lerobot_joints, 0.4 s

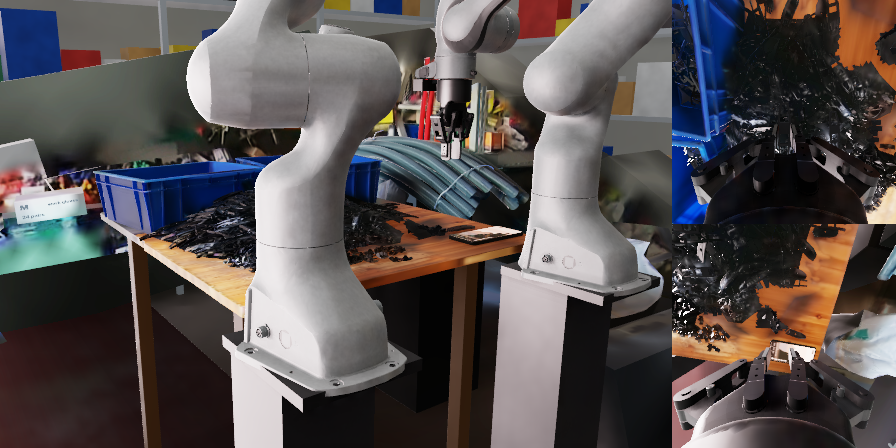R joints 17 -35 -28 -165 -21 131 -47, 322 -319 192, -1 1 -100, 16 -99 -1, 30. L joints -18 29 -21 -108 29 142 -13, 548 -117 135, 22 0 -98, -98 -1 -22, 18. Camera -635 662 337, 80 -56 -23, -57 -82 0
{"right_j1.pos": 17.4, "right_j2.pos": -35.2, "right_j3.pos": -28.3, "right_j4.pos": -164.8, "right_j5.pos": -20.9, "right_j6.pos": 130.8, "right_j7.pos": -46.6, "right_grip.pos": 35, "left_j1.pos": -17.7, "left_j2.pos": 28.7, "left_j3.pos": -20.6, "left_j4.pos": -107.8, "left_j5.pos": 28.7, "left_j6.pos": 142.0, "left_j7.pos": -12.8, "left_grip.pos": 21}

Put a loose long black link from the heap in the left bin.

{"right_j1.pos": 17.4, "right_j2.pos": -35.2, "right_j3.pos": -28.3, "right_j4.pos": -164.8, "right_j5.pos": -20.9, "right_j6.pos": 130.8, "right_j7.pos": -46.6, "right_grip.pos": 35, "left_j1.pos": -9.7, "left_j2.pos": 26.1, "left_j3.pos": -20.9, "left_j4.pos": -105.1, "left_j5.pos": 23.2, "left_j6.pos": 138.3, "left_j7.pos": -1.7, "left_grip.pos": 0}
